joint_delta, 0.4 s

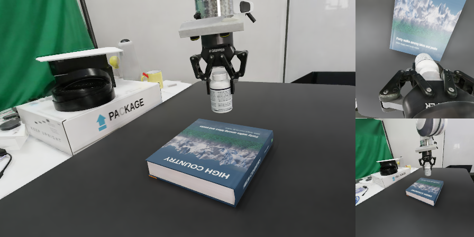R joints 12 25 -24 -119 15 141 56, 568 -121 137, -2 -1 -100, 98 20 -2, 56. Camera 325 425 326, 53 -75 -40, -84 -54 -12

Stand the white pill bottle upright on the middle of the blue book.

R592455526421487554617460
